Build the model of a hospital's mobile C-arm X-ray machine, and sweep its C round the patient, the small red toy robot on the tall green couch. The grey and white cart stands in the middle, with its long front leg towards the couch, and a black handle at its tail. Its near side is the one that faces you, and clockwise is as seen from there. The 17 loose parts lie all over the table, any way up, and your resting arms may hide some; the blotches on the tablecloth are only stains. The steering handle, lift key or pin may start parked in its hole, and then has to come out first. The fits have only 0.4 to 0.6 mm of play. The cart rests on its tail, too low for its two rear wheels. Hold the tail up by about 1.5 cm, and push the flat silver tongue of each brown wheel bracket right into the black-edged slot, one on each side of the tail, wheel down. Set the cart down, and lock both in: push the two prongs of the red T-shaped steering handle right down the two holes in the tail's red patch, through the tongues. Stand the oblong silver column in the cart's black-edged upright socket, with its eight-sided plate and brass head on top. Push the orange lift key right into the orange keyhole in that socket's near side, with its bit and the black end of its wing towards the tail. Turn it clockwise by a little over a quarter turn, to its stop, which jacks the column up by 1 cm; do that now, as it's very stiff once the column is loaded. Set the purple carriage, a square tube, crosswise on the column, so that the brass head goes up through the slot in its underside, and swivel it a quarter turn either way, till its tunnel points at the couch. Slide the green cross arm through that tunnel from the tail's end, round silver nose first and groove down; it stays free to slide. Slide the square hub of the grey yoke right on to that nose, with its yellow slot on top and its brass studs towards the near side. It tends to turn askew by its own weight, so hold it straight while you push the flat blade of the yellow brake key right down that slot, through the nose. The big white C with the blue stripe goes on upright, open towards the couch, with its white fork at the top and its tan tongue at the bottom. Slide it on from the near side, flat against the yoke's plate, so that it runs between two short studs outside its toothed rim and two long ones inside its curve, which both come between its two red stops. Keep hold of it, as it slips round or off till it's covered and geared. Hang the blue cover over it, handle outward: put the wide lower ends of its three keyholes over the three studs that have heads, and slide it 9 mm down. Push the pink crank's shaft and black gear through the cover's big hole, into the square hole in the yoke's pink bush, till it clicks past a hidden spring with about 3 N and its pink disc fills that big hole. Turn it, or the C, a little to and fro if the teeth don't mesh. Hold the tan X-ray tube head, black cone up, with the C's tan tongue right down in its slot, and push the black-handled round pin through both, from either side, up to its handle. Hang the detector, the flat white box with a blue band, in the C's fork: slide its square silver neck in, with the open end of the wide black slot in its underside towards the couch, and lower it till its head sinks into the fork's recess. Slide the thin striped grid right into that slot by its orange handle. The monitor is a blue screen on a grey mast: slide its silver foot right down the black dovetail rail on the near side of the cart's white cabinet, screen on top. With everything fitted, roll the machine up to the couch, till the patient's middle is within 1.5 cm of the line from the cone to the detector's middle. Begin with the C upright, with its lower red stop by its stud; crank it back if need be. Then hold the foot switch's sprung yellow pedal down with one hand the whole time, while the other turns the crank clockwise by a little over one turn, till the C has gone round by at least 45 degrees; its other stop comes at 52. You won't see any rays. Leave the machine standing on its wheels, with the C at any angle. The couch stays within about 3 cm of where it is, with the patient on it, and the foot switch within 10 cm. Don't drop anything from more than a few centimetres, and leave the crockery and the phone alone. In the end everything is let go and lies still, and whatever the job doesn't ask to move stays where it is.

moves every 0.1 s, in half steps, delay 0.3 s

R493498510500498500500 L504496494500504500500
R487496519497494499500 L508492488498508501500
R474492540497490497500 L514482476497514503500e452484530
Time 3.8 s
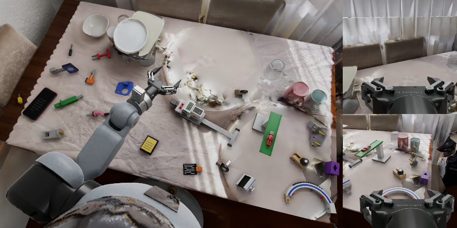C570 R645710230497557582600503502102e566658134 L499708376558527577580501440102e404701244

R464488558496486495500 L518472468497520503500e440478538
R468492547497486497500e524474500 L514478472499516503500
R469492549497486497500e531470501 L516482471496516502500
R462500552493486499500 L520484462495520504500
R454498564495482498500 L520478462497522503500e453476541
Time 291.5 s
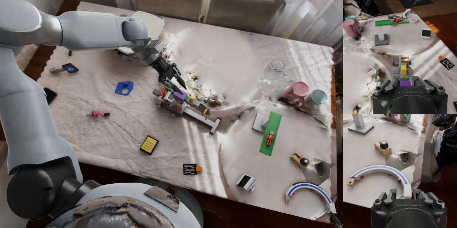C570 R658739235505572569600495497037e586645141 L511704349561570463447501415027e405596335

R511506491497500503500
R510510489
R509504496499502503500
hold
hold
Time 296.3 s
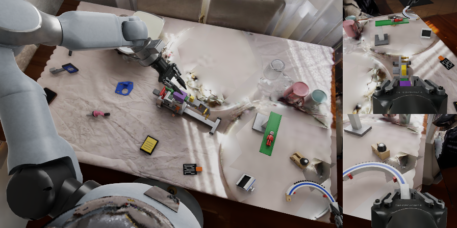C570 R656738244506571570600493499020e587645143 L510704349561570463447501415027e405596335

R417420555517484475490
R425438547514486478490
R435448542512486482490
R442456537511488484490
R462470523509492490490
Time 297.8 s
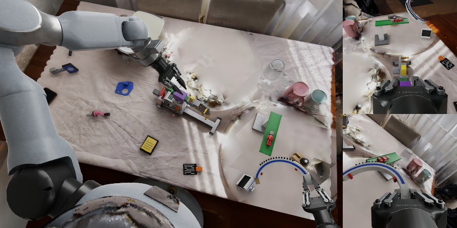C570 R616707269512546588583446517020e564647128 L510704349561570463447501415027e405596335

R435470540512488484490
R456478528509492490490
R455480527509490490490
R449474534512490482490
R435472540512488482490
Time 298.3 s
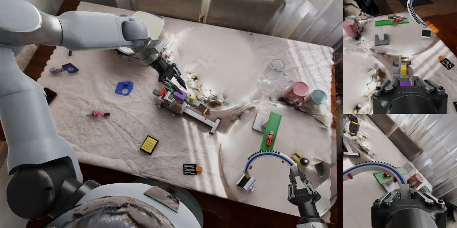C570 R603702276509538592573435520020e560650128 L510704349561570463447501415027e405596335

R455480527509490490490
R457482526509490490490
R448480532511490484490
R432476539512488484490
R457484526509492490490
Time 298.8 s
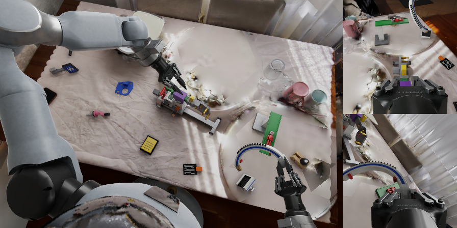C570 R592697283507530595561424520020e560652128 L510704349561570463447501415027e405596335

R457486526509490490490
R447484534510488483490
R435480540512486482490e506532519
R459484525509492490490e499524512
R459486525509494490490
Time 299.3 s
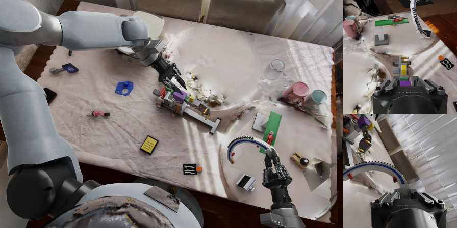C570 R579694291502522598548414518020e562656131 L510704349561570463447501415027e405596335

R447488533510490483490
R432486539514486483490
R460490524509492490490
R462498523507492490490
R448500532510490483490
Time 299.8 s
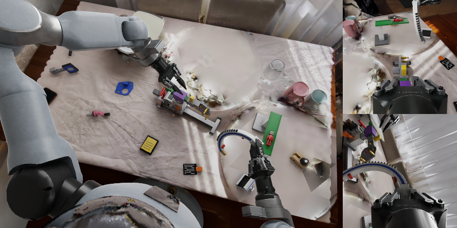C570 R567691298496515599535407515020e563662135 L510704349561570463447501415027e405596335

R436500539512488482490
R436506539512488484490
R442510537512488484490
R448514532509490485490
R467510524507494490490
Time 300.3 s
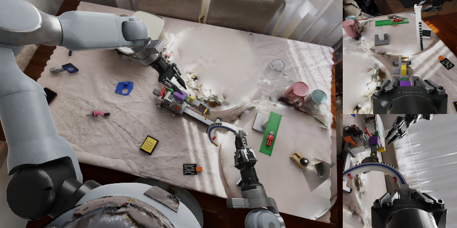C570 R552691307488506599518402508020e564671142 L510704349561570463447501415027e405596335

R475508522506494493490
R479510522505494491490
R480508520504496494490
R483508516504496494490
R486506513503496497490
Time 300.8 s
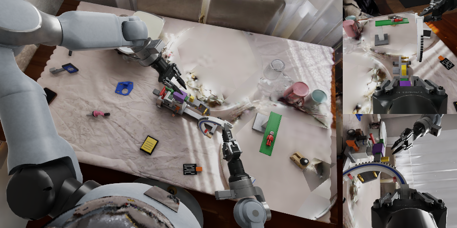C570 R544694312482502598508400504020e563679149 L510704349561570463447501415027e405596335

R495502509
R500500509502498499490
R500502511
R502502514501500497490
R500502511
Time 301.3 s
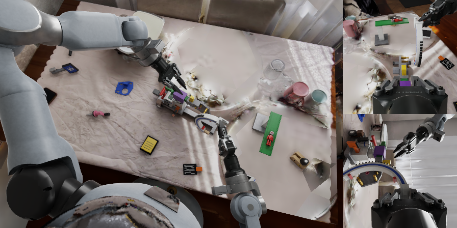C570 R540696316479501598504400502020e563683153 L510704349561570463447501415027e405596335

R501500508
R505502506
R504500505
hold
hold
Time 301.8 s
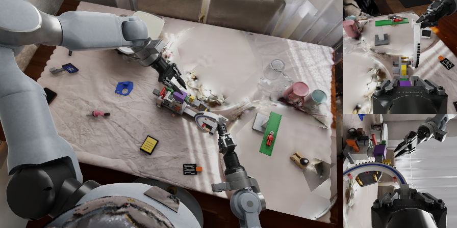C570 R541696318479500598503400501020e563684155 L510704349561570463447501415027e405596335

hold
R500498504
R501498506500498500490
R502498510
R503498512498498501490
R506498513
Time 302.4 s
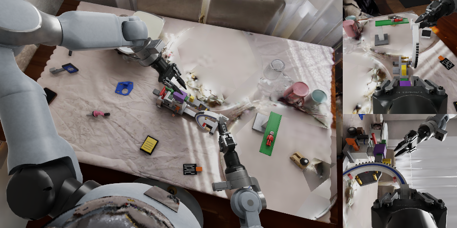C570 R541696319479500598503400501020e563685156 L510704349561570463447501415027e405596335

R508498512
R506500508
R506500508
R507500510
R505500506
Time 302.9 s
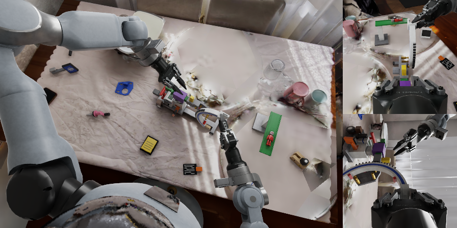C570 R542696322478501598503400502020e564686158 L510704349561570463447501415027e405596335

R505500506
R509500509
R508500508
R506500504
R506500504
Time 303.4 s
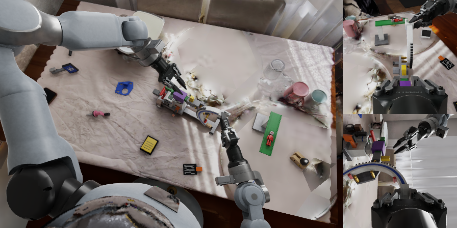C570 R543696324478501598503400502020e565687160 L510704349561570463447501415027e405596335

R505498502
R504498500
hold
hold
R501500497
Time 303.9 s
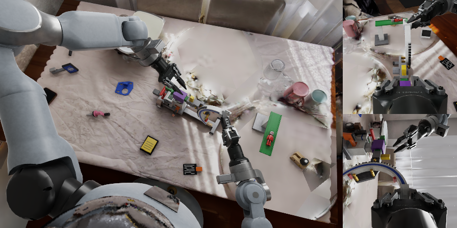C570 R544696325478501598503400502020e565688161 L510704349561570463447501415027e405596335

R500500496
R499500494
R499500492
R501500497
R505500502
R507500506
R508500508
R504500505
hold
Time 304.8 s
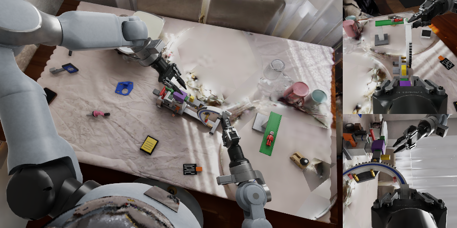C570 R544696324478501598503400502020e565687160 L510704349561570463447501415027e405596335

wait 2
R503500503
R504500505
R506500508
R506500508
R505500506
R504502505
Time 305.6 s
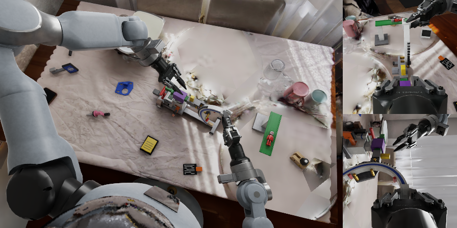C570 R545696325478501598503400502020e565688161 L510704349561570463447501415027e405596335

R502502504
R502500504
R502500505500498500490
R502500505
R503502507
